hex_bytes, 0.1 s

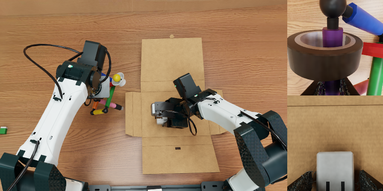R 71 876 242, -50 87 -2, -5 0 100, 46. L -165 738 299, -8 97 24, 100 8 3, 14. Camera 895, -1 93 36, 100 1 0

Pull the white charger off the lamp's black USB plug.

8468227AA7C581E7E67C6800800800800800800FFF
